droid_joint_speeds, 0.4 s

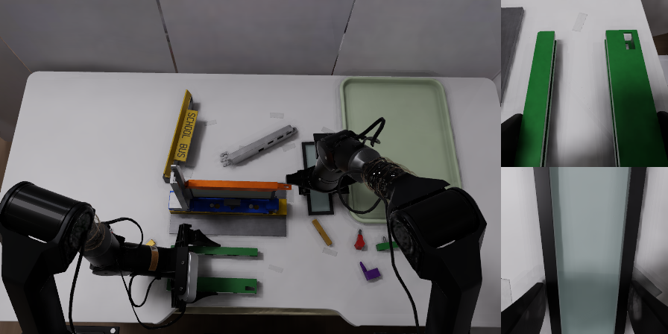R joints 24 122 -73 -2 44 21, 348 -158 14, 1 0 -100, 7 -100 0, 56. L joints -19 120 -20 67 -54 9, 164 76 21, 0 -79 -61, -100 2 -2, 93. Camera 32 2 929, 37 0 -93, 2 -100 1

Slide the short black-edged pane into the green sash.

[-0.32, -0.42, 0.12, -0.01, 0.06, -0.65, 0.84, 0.00, 0.00, 0.00, 0.00, 0.00, 0.00, 0.48]
